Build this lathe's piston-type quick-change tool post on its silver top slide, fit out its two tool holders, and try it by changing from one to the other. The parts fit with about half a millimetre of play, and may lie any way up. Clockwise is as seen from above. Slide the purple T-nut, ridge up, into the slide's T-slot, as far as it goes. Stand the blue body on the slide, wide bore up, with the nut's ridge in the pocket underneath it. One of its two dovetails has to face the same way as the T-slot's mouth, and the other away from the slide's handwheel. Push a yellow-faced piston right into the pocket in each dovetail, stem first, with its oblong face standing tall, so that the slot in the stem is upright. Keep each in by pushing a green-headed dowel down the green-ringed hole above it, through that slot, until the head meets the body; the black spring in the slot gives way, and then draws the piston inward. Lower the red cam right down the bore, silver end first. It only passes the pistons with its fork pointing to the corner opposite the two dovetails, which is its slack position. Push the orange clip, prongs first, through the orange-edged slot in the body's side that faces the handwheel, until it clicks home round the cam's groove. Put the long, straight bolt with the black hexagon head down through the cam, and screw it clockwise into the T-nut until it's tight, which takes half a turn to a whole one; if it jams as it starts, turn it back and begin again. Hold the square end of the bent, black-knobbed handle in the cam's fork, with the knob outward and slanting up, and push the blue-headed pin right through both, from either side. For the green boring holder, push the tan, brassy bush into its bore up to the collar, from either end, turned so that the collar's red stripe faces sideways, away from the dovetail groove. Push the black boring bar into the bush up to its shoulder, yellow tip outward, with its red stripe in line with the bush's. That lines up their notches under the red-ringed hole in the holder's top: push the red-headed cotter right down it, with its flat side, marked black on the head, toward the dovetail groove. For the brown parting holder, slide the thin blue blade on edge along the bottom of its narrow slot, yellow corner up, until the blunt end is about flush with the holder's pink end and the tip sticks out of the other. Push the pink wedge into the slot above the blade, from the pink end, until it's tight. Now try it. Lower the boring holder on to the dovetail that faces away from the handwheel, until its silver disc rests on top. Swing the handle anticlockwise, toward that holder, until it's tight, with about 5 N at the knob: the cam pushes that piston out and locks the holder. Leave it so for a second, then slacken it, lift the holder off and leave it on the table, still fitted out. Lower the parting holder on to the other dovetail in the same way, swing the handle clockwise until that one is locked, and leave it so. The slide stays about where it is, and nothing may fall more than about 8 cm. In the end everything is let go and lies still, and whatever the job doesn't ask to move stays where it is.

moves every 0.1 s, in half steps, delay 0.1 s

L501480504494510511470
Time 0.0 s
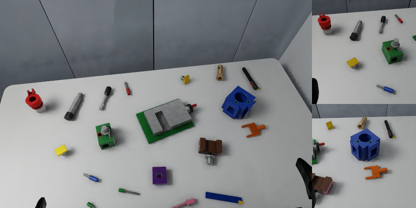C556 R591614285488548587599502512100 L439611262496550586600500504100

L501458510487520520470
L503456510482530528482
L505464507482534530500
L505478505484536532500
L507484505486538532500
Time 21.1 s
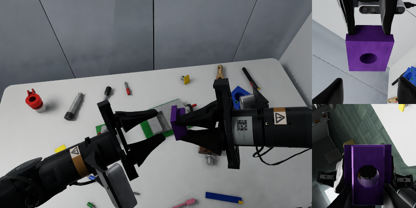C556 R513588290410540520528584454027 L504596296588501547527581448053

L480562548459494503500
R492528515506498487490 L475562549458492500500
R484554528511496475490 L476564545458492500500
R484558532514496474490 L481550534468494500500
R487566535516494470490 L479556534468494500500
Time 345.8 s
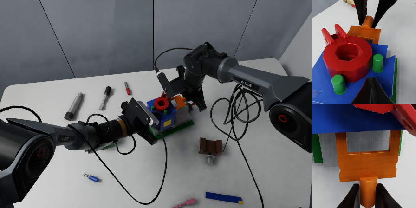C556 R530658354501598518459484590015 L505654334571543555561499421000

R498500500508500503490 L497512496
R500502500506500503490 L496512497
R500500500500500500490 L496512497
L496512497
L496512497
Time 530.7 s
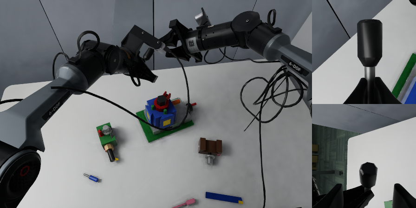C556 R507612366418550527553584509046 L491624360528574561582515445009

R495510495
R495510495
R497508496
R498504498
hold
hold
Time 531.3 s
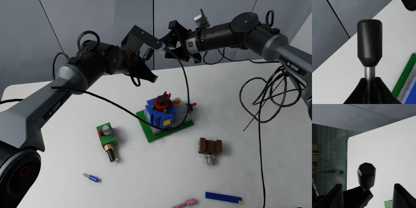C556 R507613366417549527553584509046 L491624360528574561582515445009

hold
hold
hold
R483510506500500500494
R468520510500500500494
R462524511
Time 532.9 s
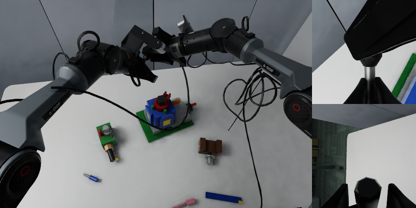C556 R496619368416550523553584510036 L491624360528574561582515445009

R497502508
R499502508
R499500508500506500464
R501500508500506500464
R501500506500504500479
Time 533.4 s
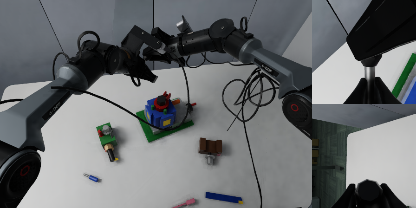C556 R495620368416550523553584510022 L491624360527574561582515445009

R501500506500504498479
R501500506500504498479
R501500506
R501500506
R501500506
R501500504
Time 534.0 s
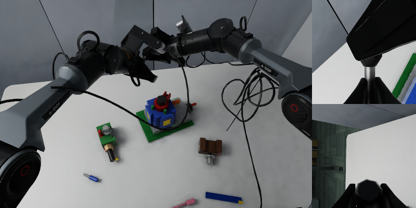C556 R495620368417550524553584509022 L491624360527574561582515445009

R501500504
R501502504
R501502504
R501500504
R501500504
R502500502
R502500502
L502500498498500500514
L502500498498500500510
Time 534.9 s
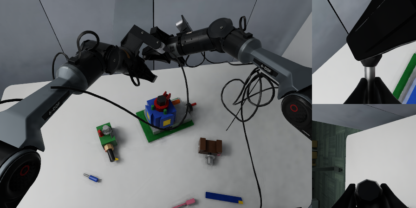C556 R495620368417550524554584509022 L491624360527574562582516445010

L498492488498500500507
R499500492 L490482481
R499500492 L481460463
R499498494 L473440448
R501500494 L477450461
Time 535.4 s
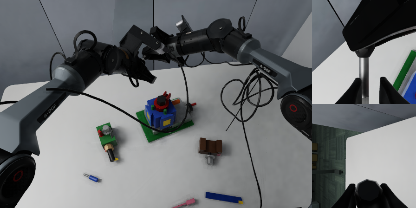C556 R495620369417550526554584508022 L490621357527575561582516444019

R499500494 L485472480
R499500494 L489494492
R501500494 L490502497
R501500494 L492500499
R501500496 L492498499
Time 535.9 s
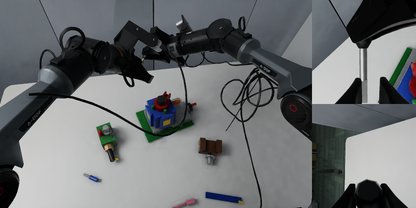C556 R495620369417550526554584509022 L489616353527574561581516444019

L492498499
L494498499
hold
hold
hold
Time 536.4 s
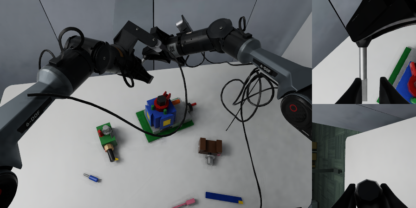C556 R495620369417550525554584509022 L489616352528574561582515444019

hold
hold
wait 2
R517488512500510502490 L501524480496508512526
R537478527500520502490 L501546460491516521526
R537474527500520502490 L501546462491516523515
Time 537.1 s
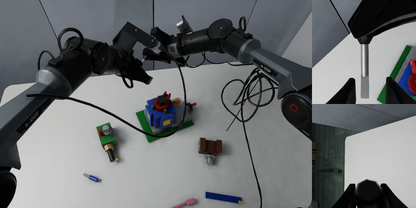C556 R496620369418551526554584508022 L488618351527576559581516443036

R546466536502526502490 L500548452490522529500
R551464541504528501490 L499548443490526531500
R540474534504522499490 L495550431489530537500
R525482524504514499490 L492550426487534539500
R511490511504508499490 L487548428487534539500
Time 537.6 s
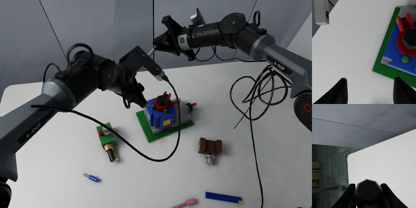C556 R504615374421550536553585499022 L486627340520585549567524430045

R505494509504504499490 L485546427487534539500
R503494506504504497490 L481548429487534539500
R503494506504504499490 L479550431487534539500
R503492506 L475552432487534537500
R501492504 L472554434487536537500
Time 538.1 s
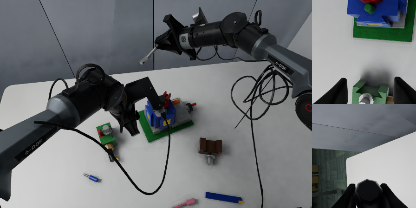C556 R505615375422550538554584498022 L482637325508593536544529415045

L470558436487536537500
L468560437487536537500
L477540459490526527500
L477540461491526525500
L474546456490528527500
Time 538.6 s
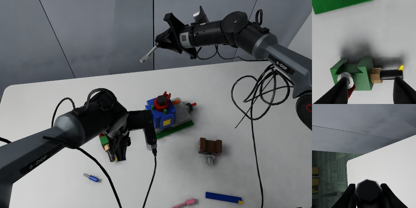C556 R505614376423550540553584499022 L476647313495596527519528406045

L479540463491524523500
L475544460491526523500
L472548456489530525500
L477542463491526521500
L475544460489530523500
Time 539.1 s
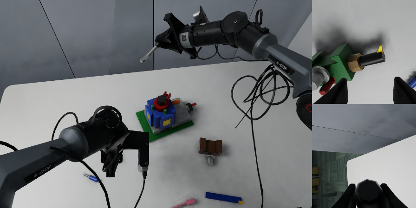C556 R505614376423550540553585499022 L470654304485597521500521402045

L473548458489532525500
L478540465489528521500
L476536467489528519500
L478532469490526517500
L476532467490526517500
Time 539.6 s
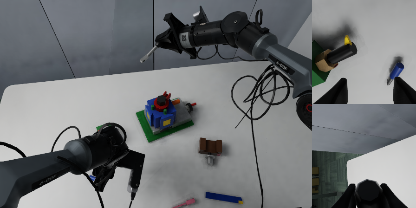C556 R505614376423550540553585499022 L465661297476596517483513402045

L483526476492522515500
L485520480494520513500
L486518482494518511500
L486516482494518511500
L488514484494516511500
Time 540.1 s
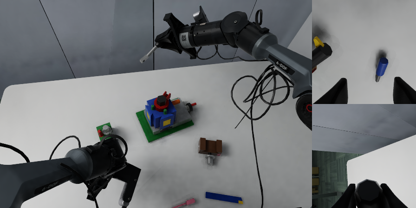C556 R505614376423550539553585499022 L461664292471594515472507404045

L490512487495516509500
L488512486495516509500
L488512486495516509500
L489512489495514509500
L495508493497510506500
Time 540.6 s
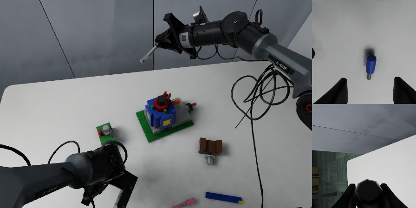C556 R505614376423550539553585499022 L459665289468593514465502406045

L499508496497508504500
L498506498497508504500
L500506498499506504500
L500506498499506504500
L500506498499506504500
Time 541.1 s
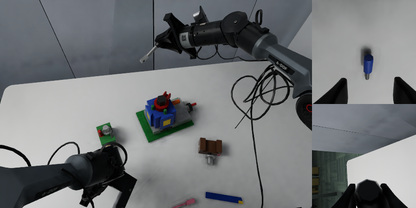C556 R505614376423550539553585499022 L458665289467593514463501407045

L500506500
L500504500
hold
hold
hold
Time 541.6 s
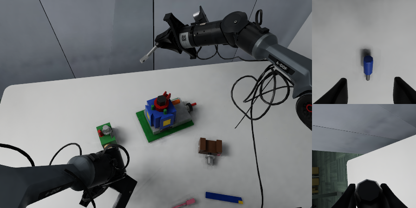C556 R505614376423550539553585499022 L458666289466593515461500408045

L492522503498500500490
L487538506498500500490
L483544510498500500495
L485540510
L487524508
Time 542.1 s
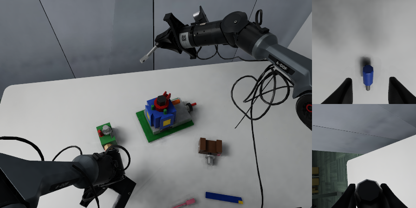C556 R505614376423550539553584499022 L457672289466593514460499409035

L489520507500498500490
L489518507500496500490
L489518505500496500494
L489516505
L489514505
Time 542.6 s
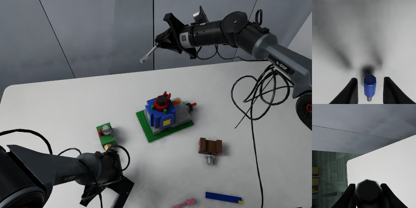C556 R505614376423550539553584499022 L456676290466593514460499408026

L489516505
L492512503
L494508503
L494506503
L494504501
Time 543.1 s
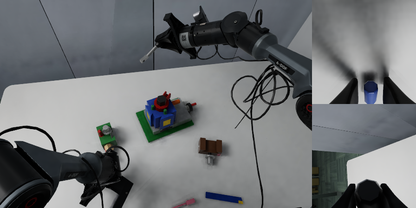C556 R505614376423550539553584499022 L455678291466593514460499408025

L494504501
L494504499500498500476
L494504499500498500476
L492504499498498502489
L494504497498498502490
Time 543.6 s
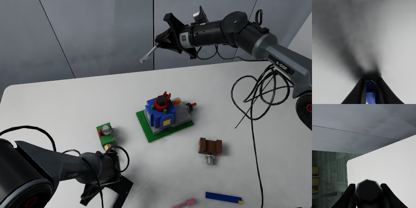C556 R505614376423550539553584499022 L455678291466593515460500408012

L494504497498498502490
L496504497498498500490
L496504497
L496504497
L496504497
L494504497
L496504497
L496504497
L496504497
L496504497
L496504497
L496504497
L496504497
L496504497
L496504497
L497494496
L497486496
L496466497
L498444498
L498450500
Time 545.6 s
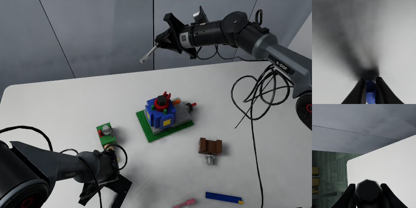C556 R505614376423550539553584499022 L454677291466593514460499408011

L500466502
L503480504
L505484507
L505486507
L505490507
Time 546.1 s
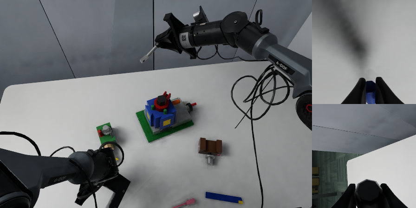C556 R505614376423550539553584499022 L453673290466593513461498408011

L504494503
L502496502
hold
hold
hold
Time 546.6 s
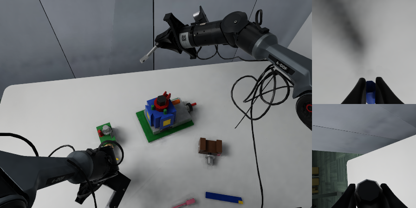C556 R505614376423550539553584499022 L454672291466593514461499408011

hold
R510514499496494497490 L502470498502494498490
R521526497491490495490 L504440499504486497490
R525536495487486492490 L504424497505482495490
R535560493481484491490 L507430495503474492490
R538580489477482491490 L511442493502470488490
R534580490479484491490 L509456495499472490490
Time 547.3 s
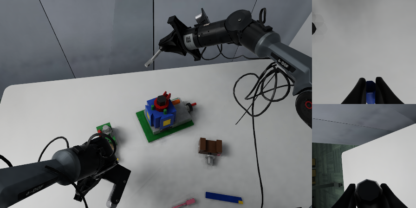C556 R509618374422554531556583497022 L455660291468594513472504404011

R536582485479482493490 L510464497500470488490
R539582481476480495490 L512468500500466488490
R537572479478482497490 L512474502500470488490
R533578478478484499490 L514476502502466488490
R529582480480484499490 L516476504502464486490
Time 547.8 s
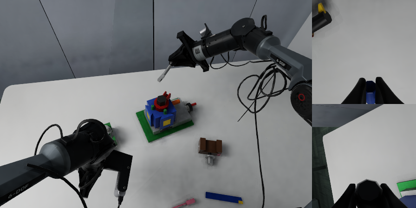C556 R516632372422561516560579492022 L458653291473596507491505401011

R523574481482486502490 L514480504502466488490
R514556486488492502490 L519478509500462486490
R508534489492496503490 L523478511498458484490
R501518492494496503490 L526478514498452482490
R501512496496498503490 L528480516496450481490
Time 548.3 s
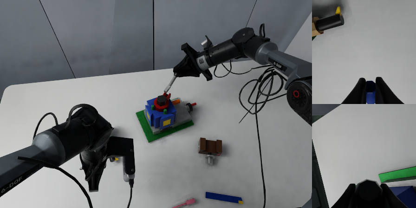C556 R520642370422562508562578490022 L462648292482598503516506401011

R499510496496498503490 L528484518494450481490
R499508496496498503490 L530486520494450481490
R501508496496498503490 L531488522494450481490
R501508496496498503490 L533488527492452481490
R501508496 L532490531492452481490
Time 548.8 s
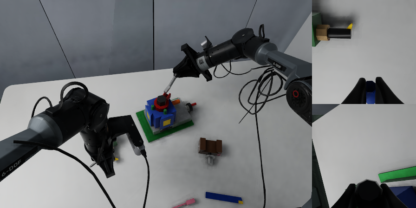C556 R520643370422562507561578490022 L468643296496600497547499412011

R500504498 L532492532490452481490
L531494536491450479490
L531494538491450479490
L531494542491450479490
L530494544491452479490
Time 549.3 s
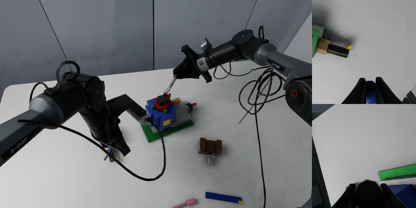C556 R520644369421561506561579489022 L475641303511599493572487431011

L528496548489452478490
L528498550489452478490
L527500554487452478490
L527500556487452478490
L524500560487452476490
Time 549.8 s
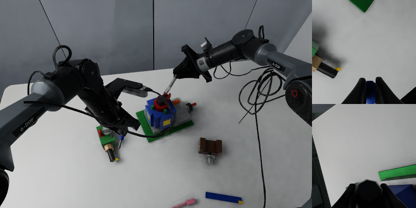C556 R520643369421561506560579489022 L481639313528596493586472458011

L522502561487454476490
L520504565487454476490
L519504569487454476490
L517506573487452476490
L514508575487452474490
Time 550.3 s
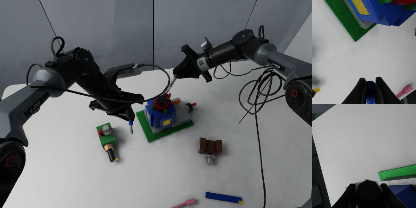C556 R520643369421561506560579489022 L485639324544590496589456487011

L510510576487452474490
L508510580489454474490
L505512583489454474490
L503514583489454474490
L501516583487452474490
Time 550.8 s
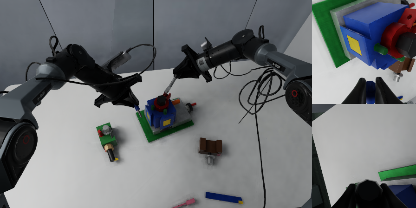C556 R520643369421561506560579489022 L488641338559581502579441517011

L501518583487452474490
L499520583487452474490
L499522581487454474490
L502526577488454472490
L506530573487454474490
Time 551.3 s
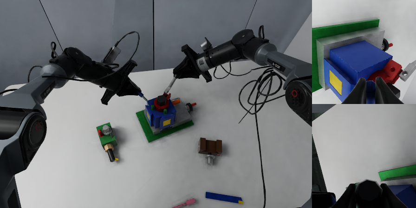C556 R520643369421561506560579489022 L489645352570570514559432544011

L505522553490466483490
L516518532494474487490
L524512517495480491490
L529514510495484491490
L532516504495488493490
